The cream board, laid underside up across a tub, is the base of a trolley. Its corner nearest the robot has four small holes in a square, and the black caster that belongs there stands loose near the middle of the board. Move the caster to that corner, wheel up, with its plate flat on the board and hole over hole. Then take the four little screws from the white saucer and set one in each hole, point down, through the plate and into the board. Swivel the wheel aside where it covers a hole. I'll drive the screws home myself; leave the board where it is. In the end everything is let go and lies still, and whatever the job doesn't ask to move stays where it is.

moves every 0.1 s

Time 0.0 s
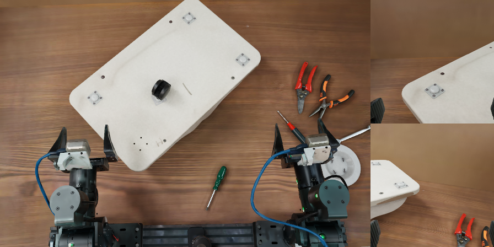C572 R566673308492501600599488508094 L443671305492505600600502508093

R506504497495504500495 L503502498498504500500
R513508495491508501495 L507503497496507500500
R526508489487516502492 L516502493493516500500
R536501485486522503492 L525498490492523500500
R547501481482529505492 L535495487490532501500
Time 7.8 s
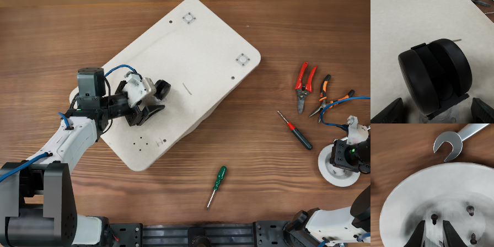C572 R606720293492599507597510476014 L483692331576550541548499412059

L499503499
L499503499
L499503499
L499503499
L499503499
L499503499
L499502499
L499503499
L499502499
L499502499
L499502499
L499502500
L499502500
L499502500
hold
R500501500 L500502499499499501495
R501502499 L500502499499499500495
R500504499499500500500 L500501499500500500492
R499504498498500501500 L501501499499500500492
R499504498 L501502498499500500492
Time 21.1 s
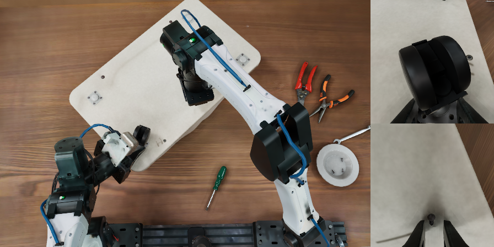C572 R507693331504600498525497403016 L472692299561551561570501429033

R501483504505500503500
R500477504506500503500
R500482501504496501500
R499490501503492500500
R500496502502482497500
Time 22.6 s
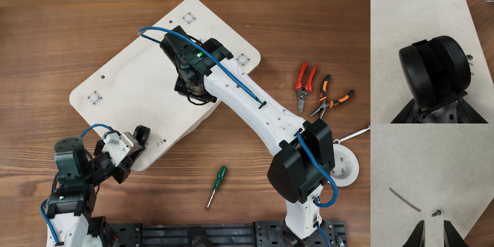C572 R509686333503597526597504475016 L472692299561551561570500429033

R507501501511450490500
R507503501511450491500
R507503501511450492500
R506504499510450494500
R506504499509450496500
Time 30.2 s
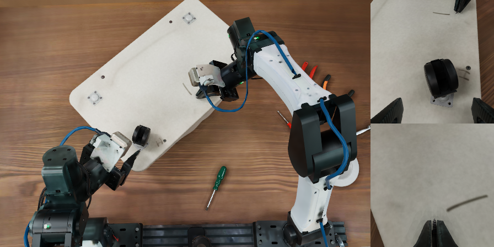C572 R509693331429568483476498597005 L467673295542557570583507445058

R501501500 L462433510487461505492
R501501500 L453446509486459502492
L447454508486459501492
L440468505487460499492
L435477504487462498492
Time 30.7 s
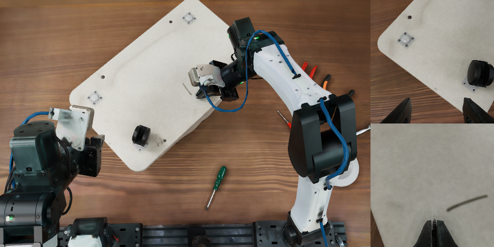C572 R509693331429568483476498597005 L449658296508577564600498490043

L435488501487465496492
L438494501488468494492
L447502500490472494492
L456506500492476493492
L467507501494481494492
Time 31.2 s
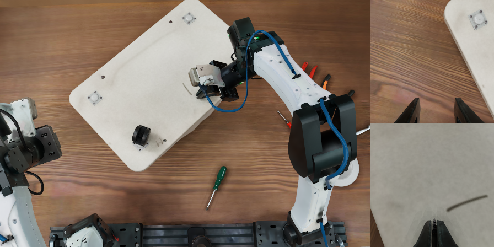C572 R509693331429568483476498597005 L425664295492590543593492535028

L473505502497484495492
L481500503499489497492
L485498504500492498493
L491494505502495499500
L494492505503497501500
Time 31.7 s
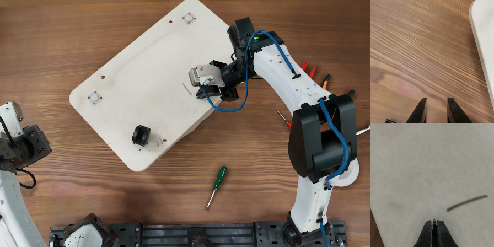C572 R509693331429568483476498597005 L419668294492593537587489547017

L496490506503499501500
L496490506503499502500
L496490506503499502500
L496490506503499502500
L496490505503500502500
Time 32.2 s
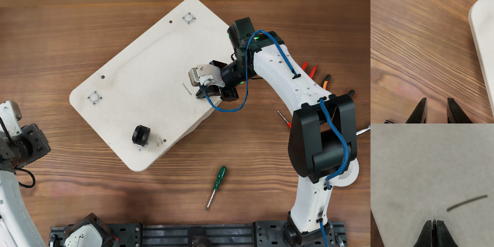C572 R509693331429568483476498597005 L419666294491592538587488548017

L497493504
L498496502
L499499501
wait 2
R501496501501500500500
R501491501503500500500
R500484501505500501500
R498477500507499501500
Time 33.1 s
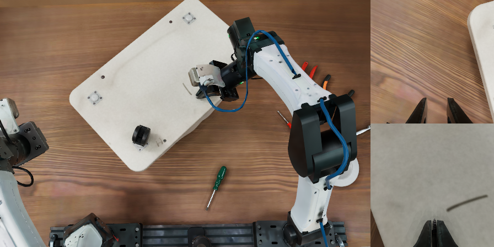C572 R509693331429568484476498597005 L418665295491592539587489548017

R494468495508496498500
R490460490510493495500
R478445481513486490500
R468430475516480488500
R457425471521476487500
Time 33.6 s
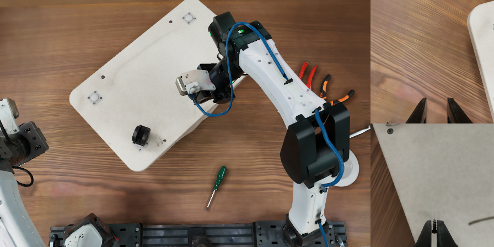C572 R506684323450583477461501592005 L418665295491592539587489548017

R455432467523475487500
R452452458523475485500
R450469454523475484500
R448487449523476483500
R448494448524477483500
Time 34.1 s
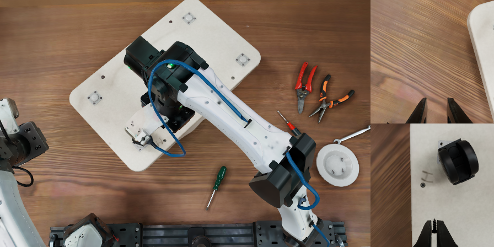C572 R486672304482598492426492567005 L418665295491592539587489548017

R453502452525480486500
R457509458525481490500
R466515468523484493500
R474521473520486493500
R484521482516491493500
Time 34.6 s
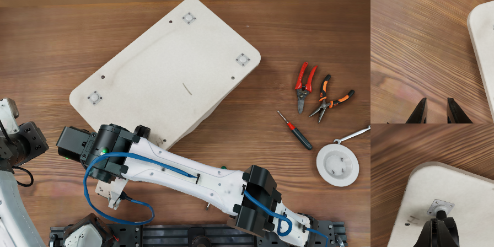C572 R471680288499598522409490540005 L418665295491592539587489548017

R489517489513494494500
R494510497510497496500
R496507500508498498500
R497506502506499498500
R498506502506499497500
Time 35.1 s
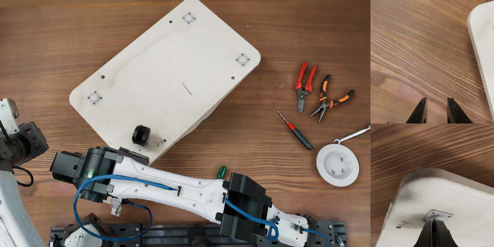C572 R470687290507592538406494534005 L418665295491592539587489548017

R499505503504500498500
R499503503503500499500
hold
R497499496
R497499494497500503500
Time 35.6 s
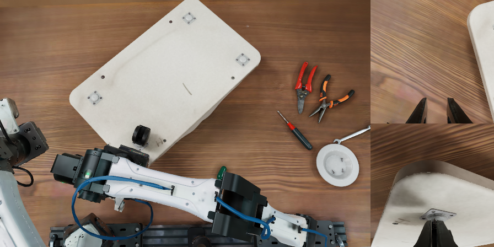C572 R471688293512589545406496533005 L418665295491592539587489548017

R496499493496500503500
R496499492496500504500
R496499492496500504500
R496498492496500504500
R497496492496500503500
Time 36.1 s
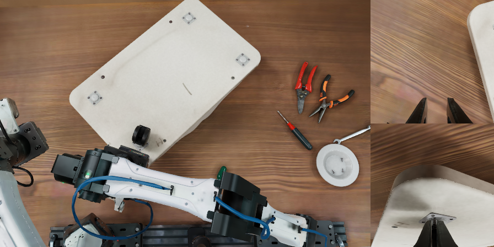C572 R471689292512589544406496533005 L418665295491592539587489548017

R497495494497500503500
R497494496498500503500
R498494497
R498493498
R499493499
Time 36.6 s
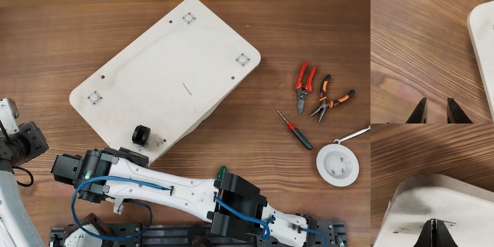C572 R470690291511591541406496533005 L418665295491592539587489548017

R499493500
R499493501
R499493501
R499495501
R499496501
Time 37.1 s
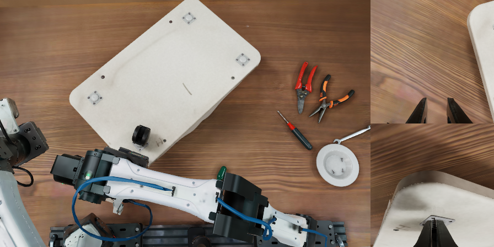C572 R470689291510591541406495533005 L418665295491592539587489548017

R499497501
R499498501
hold
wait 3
R502501503502500498500
R504501505504500497500
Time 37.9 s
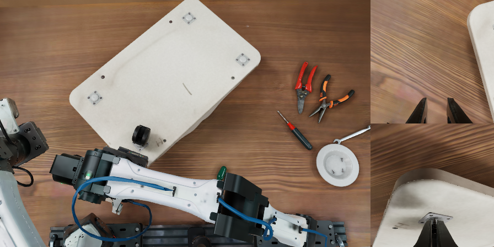C572 R470688291509590542406494533005 L418665295491592539587489548017

R504501507505500496500
R505502508506500495500
R506504508506500495500
R506505508506500494500
R507507508505500493500
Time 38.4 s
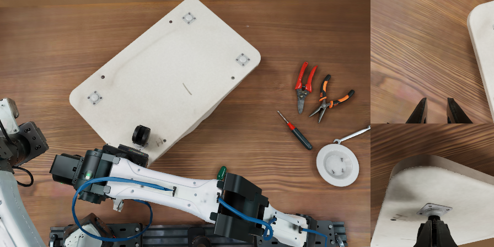C572 R470687293510588547406494533005 L418665295491592539587489548017

R507509507505500493500
R506511506504500493500
R505514505503500493500
R505514504502500493500
R505515503501500493500
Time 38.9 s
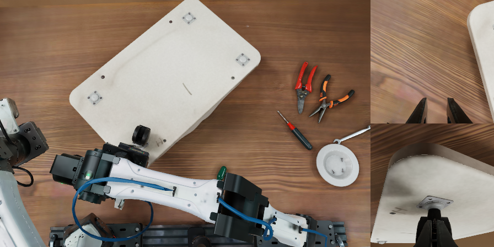C572 R471686295512586550406494533005 L418665295491592539587489548017

R504515502501500493500
R504516502501500493500
R503516502501500494500
R503516502500499494500
R503515501500499494500
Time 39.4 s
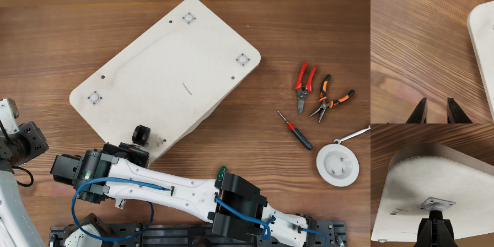C572 R471687295514585551406496533005 L418665295491592539587489548017

R503512501500499496500
R503508500500500497500
R503504500
R502504500
R502504499
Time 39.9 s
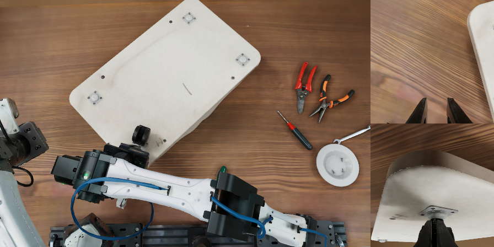C572 R472689295516585551406498533005 L418665295491592539587489548017

R502503499
R501502499
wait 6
R500501499
R501502499499500499500
R501503499
R501503499
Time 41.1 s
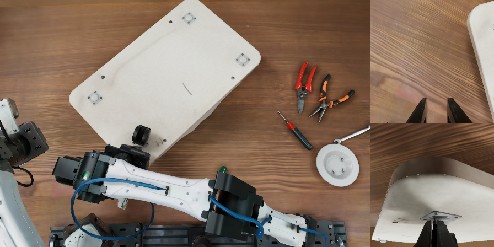C572 R472690295517585551405500533005 L418665295491591539587489548017

R500503499
R500503499
R499503499499500500500
R498503500
R497504500
R497505500
R497506500
R497506500
R498506499
R498506499
R498506499
R498505499
R498505499
R498505499
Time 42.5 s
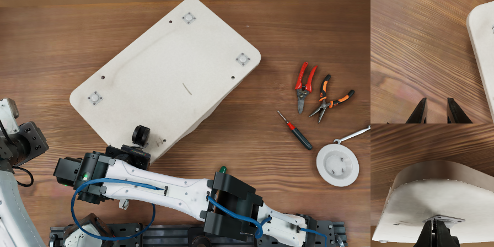C572 R473691295518584551405501532005 L418665295491592539587489548017

R498505499
R499505499
R498501499
R498498499499500501500
R498496499499500502500
R497493499499500503500
R498493499
R498493499
R498493499
R498493499
R498493499
R498494499
R498494499
R498494499
R498494499
R498494499
R498494499
R499494499
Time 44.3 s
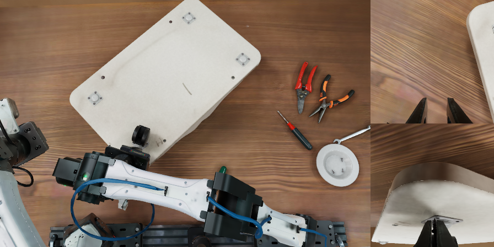C572 R472691294517585550405500532005 L418665295491592539587489548017

R499495500
R500495501
R500495502
R500495502
R500495503
R500496503
R500496502
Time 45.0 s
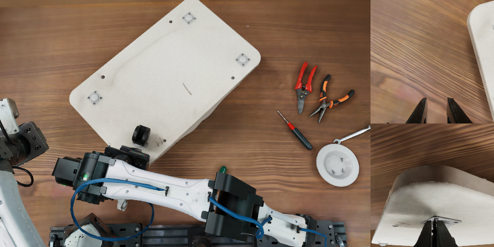C572 R472691294517586549405500532005 L418665295491592539587489548017

R501497502
R501497502
R501498502
R501499502
R501499502
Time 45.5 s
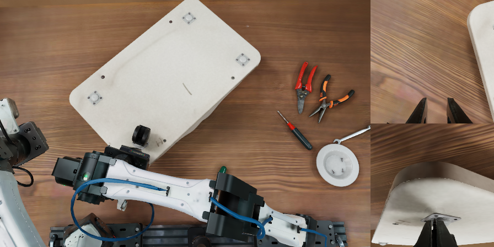C572 R472690294516586549405499532005 L418665295491592539587489548017

hold
hold
hold
hold
hold
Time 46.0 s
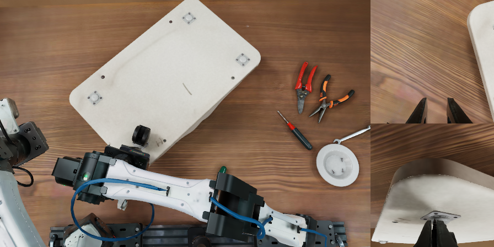C572 R472690294516585550405499532005 L418665295491592539587489548017

R500501501501500499500
R500501503502499499500
R500501503
R500502502
R501502500
R501503500
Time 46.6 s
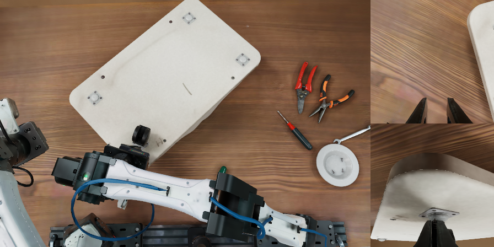C572 R472689295516584552405499532005 L418665295491592539587489548017

R501503500
R501503500
R501503499
R502503499
R502503500
R502502499
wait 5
R500500499
R500502499499501500500
R500503499
R499504499
R499505499499500499500
R499506499
R499507499
R499508499
R499509499
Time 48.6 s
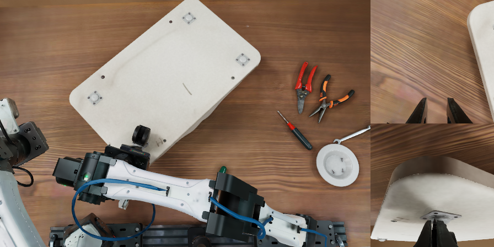C572 R472690295517584552405499532005 L418665295491592539587489548017

R499510499
R500510499
R500509499
R500508499
R500507499
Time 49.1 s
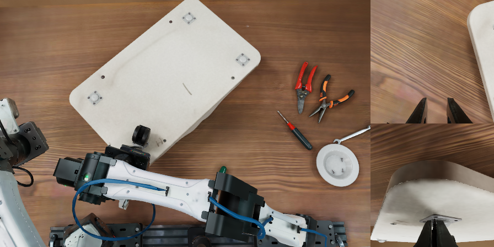C572 R472691295517584552405499532005 L418665295491592539587489548017

R500507499
R500507499
R500506499
R500506499
R500506499
R500506499
R500506499
R500506499
R500505499
R500504499
R500502500
hold
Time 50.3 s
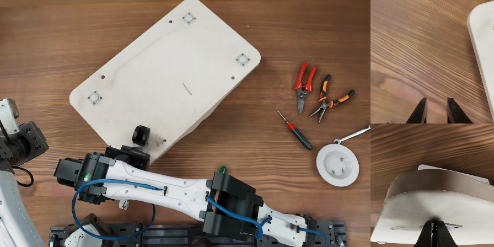C572 R472692295517584551405501532005 L418665295491592539587489548016

hold
hold
R500500500500500499514
R500500500500500499512
R499499500500500500507
R498499500
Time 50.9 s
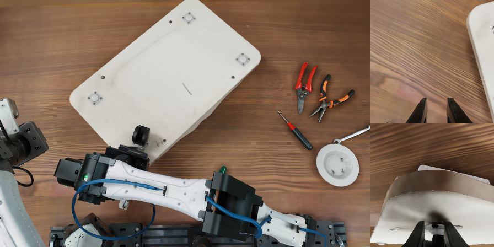C572 R472693295518584551405501532016 L418665295491592539587489548016

R498499500
R498499500
R498499501
hold
hold
hold
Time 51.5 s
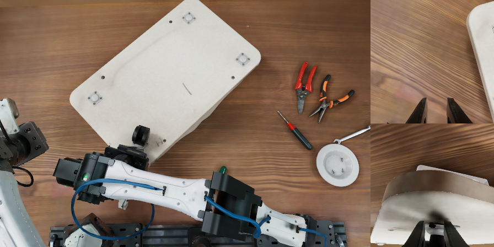C572 R472693295517584551405500532016 L418665295491592539587489548016

hold
R499496496499500501500 L501499500
R498493493498500502500 L501499501
R497490490498500504500
R495487488498500505500
R496482484497501507500
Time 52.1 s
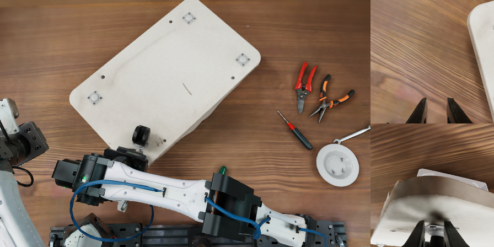C572 R471692293517586549405501531016 L418665295491592539587489548016

R496476482496503510500
R508479487497509511500
R518479493498514512500
R542484496498524512500 L510500501498504500500
R558491498497532512500 L520502502497509501500
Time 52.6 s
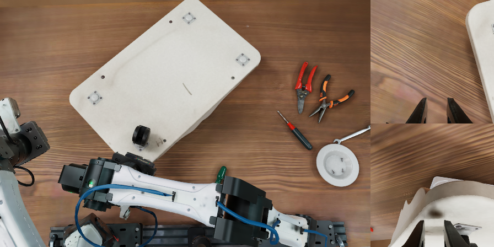C572 R479691288518589541410499543016 L420665296492592539588489546016

R572497500498541513500 L539505504493517501500
R578500501499546515500 L552508505490523502500
R581502499500548516495 L565511506488528504500
R581503497500548516495 L570512507486529506500
R580505497501548515500 L568513507486528508500
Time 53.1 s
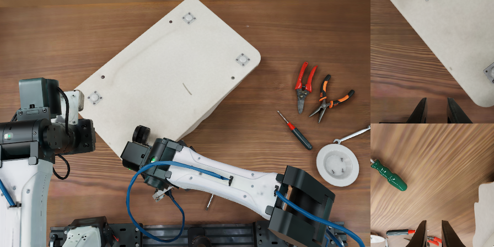C572 R512695289526593526447491584012 L448670298504597525600494506016

R579507496502548514500 L564510510488526509500
R579509495503547514500 L555506510492522509500
R579510495505547513500 L549505510494520509500
R579510495506546513500 L537505508495515508500
R578512495507545512500 L529506508495511507500
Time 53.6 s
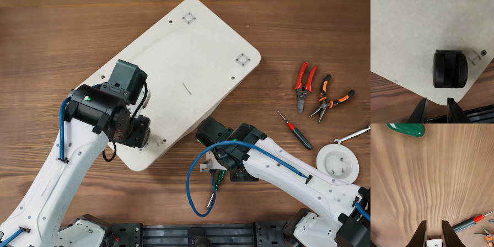C572 R545700289524596514508484598012 L471674300501599511596502473016

R578513494507544510500 L516507507495506506500
R577514494507542509500 L508509506496503505500
R576515494508541507500 L502505504498501504500
R576515494509538506500 L500501503499501503500
R575516493509536505500 L500499503
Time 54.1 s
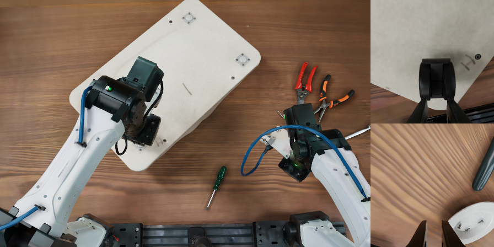C572 R580705289522597510568477570012 L474677301497600507595505469016

R574516492508534504500 L500499503
R568515491507531503500 L500499503
R562516491506528503500 L500499503
R550515491505524502500 L500499503
R543512494506521502500 L500500501
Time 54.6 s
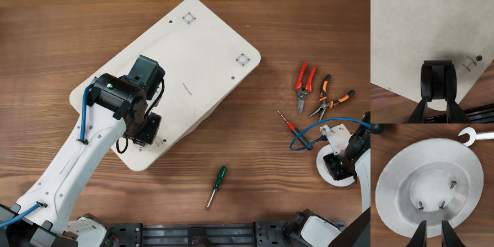C572 R608712287524597509592475529012 L474677302496600506595506469016

R532509497505517501500 L500500501
R526507500504513501500
R515506501502508501500
R508506501501506501500
R504502501502504501500
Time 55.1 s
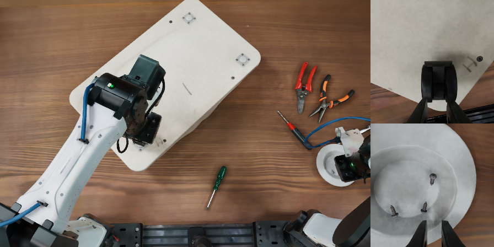C572 R614717285520598504596479518012 L474677302496600507595506469016

R505498503503504499500
R506495504504503498500
R506495504504503498500
R505495504504503498500
R505495504504503498500
R504495504503503498500
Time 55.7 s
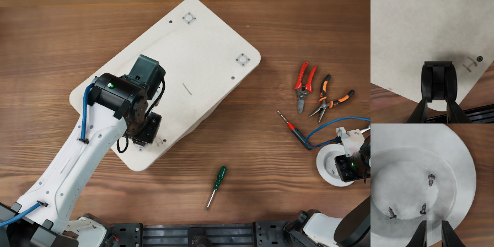C572 R615717286520598504597479516012 L474677302496600507595506469016

R504496503502502498500
R503496502
R502497501
R501497500
hold
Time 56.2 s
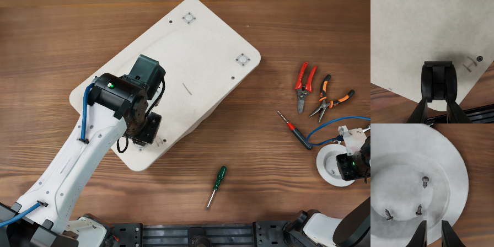C572 R616716286522597506596478514012 L474677302496600507595506469016

hold
hold
hold
R501495501502501499500 L501503500499500500500
R501489502505502498500 L502507500498499500500
R498487501509508501500 L502508500497499501500
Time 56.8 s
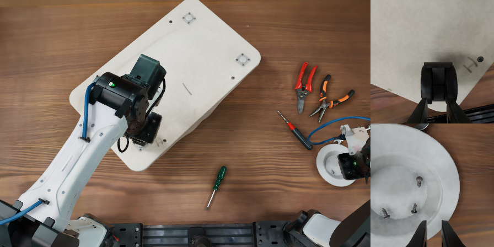C572 R617714287525596510596474511012 L474678302495600505595506469016

R492489500510513505500 L502508499497499501500
R485491497514520509518 L502507499
R480491497518526511518 L501505499498499500500
R478491496521530510509 L500506499
R473496494522531512500 L501507499498499501500
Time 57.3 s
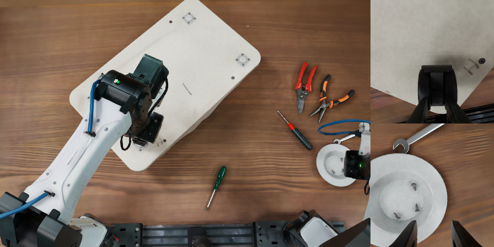C572 R615705288527593527595479478029 L474680302494600503595507468016

R473499494520530511500 L501505499
R475500495519529510500 L500505499
R478502496516526508500 L500505499
R481504495513523507500 L500505499
R482513495506518508500 L500505499
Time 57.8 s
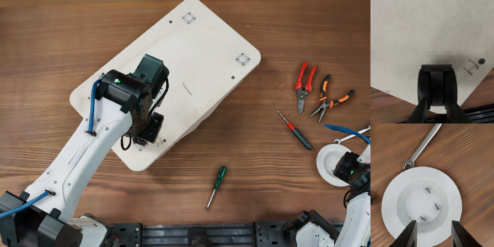C572 R609700287534585540583494444029 L475680302494600503595507468016

R484521492500515509500 L500505498
R486526490495510509500 L500504498
R490526490493506508500 L500504498
R492522491493503506500 L500504498
R492518493494501504500 L500504498
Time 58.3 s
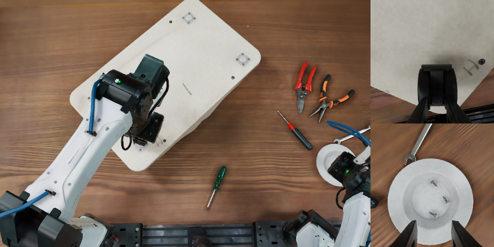C572 R607703287532587537576500435029 L475680302493600503595507469016

R493515493495500503500 L500504498
R493514494495499502500 L500504498
R493514493495499502500 L500504498
R494514493495499502500 L500504498
R495511494496499502500 L500504498
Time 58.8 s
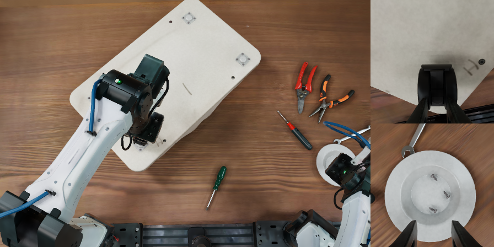C572 R606706285530589534576499435029 L475680302493600503595507469016

R497506497 L500504498
R498503499 L500504498
R499502500 L500504498
L500504498
L500504498
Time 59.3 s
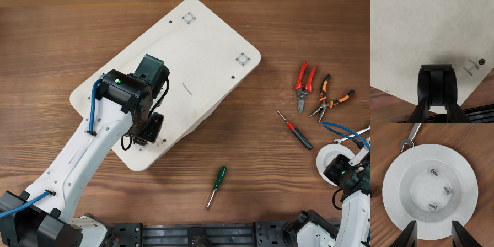C572 R605707285530590533576499435029 L475680302493600503595507469016

L500504498
L500504498
R503501501498496500495 L500504498498504500500
R505503501495491500495 L501505497497509500500
R510504503489482500492 L501505497497516500500
R516502507486474499492 L502505497497522501500
R523498513484467496492 L502505496497528501500
